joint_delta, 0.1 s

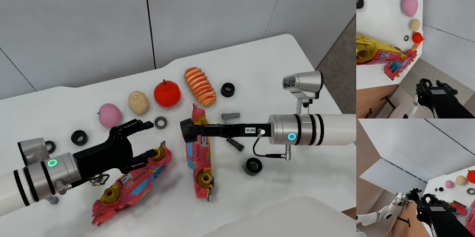R joints 3 103 -94 -86 116 69 -32, 324 -46 263, 32 94 -11, 42 -24 -88, 47. L joints -12 -88 108 87 -125 -57 -38, 331 49 257, 24 -92 -30, 61 -10 79, 57. Camera 122 48 748, 43 -12 -89, -28 -96 0

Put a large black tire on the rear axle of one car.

R505428482396420433645455 L504534506533559543501501
